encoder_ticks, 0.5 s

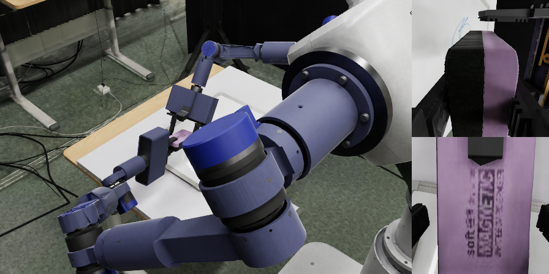R joints -2 92 62 -39 56 76 -92, 554 -23 140, -13 60 -79, 98 21 1, 70. L joints -8 75 14 -51 -12 -35 -134, 543 24 143, 20 -93 -31, 7 -30 95, 27. Camera -211 688 1030, 52 -56 -65, -73 -68 0
2021,3093,2756,1603,2687,2917,1001,70,1955,2900,2210,1471,1907,1653,522,27

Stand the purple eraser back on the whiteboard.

2021,3093,2756,1603,2687,2917,1001,71,1984,2910,2145,1500,2006,1646,856,17
